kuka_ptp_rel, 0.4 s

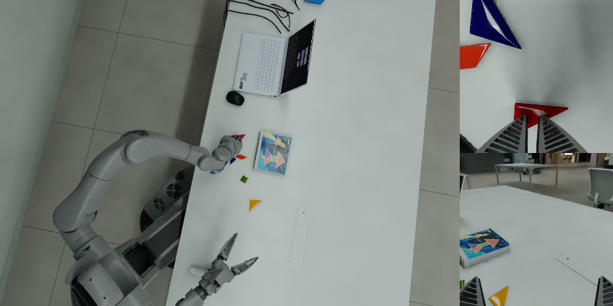R joints -143 3 8 -168 5 -25 6, 361 -251 190, 94 1 -35, 1 -100 -1, 119. L joints -31 18 138 -86 13 11 -47, 660 146 21, 48 17 -86, -34 94 0, 11. Camera 456 -37 1477, 9 10 -99, 76 -65 0

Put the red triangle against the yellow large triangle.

R: GRIP(118.9)
L: PTP_REL {A1 -2.83, A2 3.75, A3 2.18, A4 -11.85, A5 1.37, A6 7.44, A7 -0.67}
L: GRIP(12.4)
